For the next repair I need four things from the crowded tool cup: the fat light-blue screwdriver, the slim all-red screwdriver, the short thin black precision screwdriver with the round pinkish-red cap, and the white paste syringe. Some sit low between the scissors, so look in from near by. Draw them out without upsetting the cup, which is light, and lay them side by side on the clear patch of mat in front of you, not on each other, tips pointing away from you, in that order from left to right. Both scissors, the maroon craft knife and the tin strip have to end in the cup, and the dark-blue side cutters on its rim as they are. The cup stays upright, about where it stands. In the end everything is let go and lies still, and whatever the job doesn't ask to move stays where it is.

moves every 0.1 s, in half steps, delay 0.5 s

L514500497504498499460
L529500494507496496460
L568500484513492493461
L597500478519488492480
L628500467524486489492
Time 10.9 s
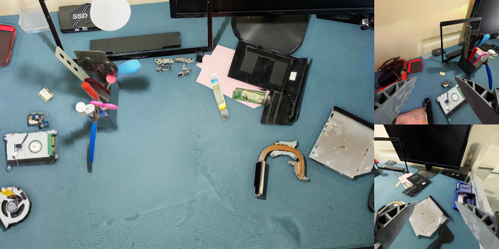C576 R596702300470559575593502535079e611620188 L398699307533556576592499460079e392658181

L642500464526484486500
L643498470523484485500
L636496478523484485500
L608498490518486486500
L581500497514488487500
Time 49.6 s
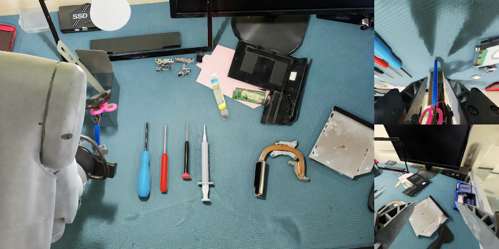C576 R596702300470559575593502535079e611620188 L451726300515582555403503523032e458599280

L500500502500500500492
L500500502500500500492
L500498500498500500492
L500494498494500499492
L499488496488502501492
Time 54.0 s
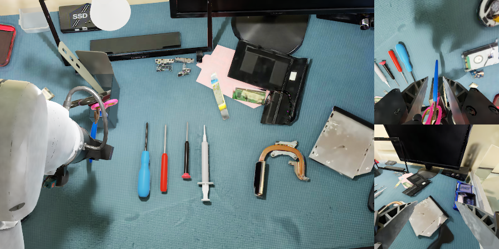C576 R596702300470559575593502535079e611620188 L449715295509599514403506523033e456576266

L495498495
hold
hold
hold
hold
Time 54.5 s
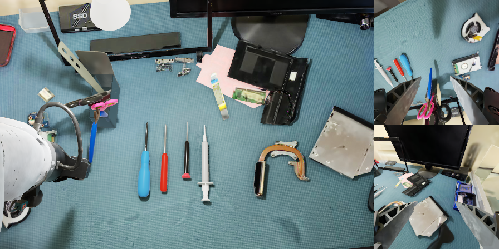C576 R596702300470559575593502535079e611620188 L441707286509599514403506523060e452569259

hold
hold
hold
hold
hold
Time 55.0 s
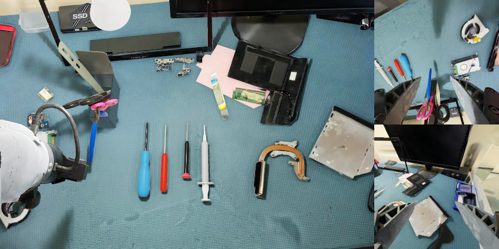C576 R596702300470559575593502535079e611620188 L441707286509599514403506523060e452569258

hold
hold
hold
hold
hold
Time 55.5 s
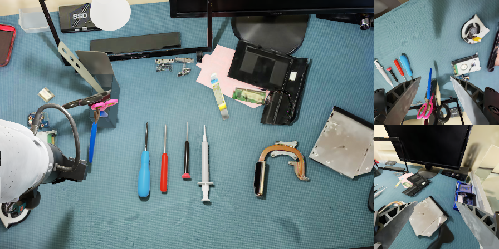C576 R596702300470559575593502535079e611620188 L441707286509599514403506523060e452569258

done
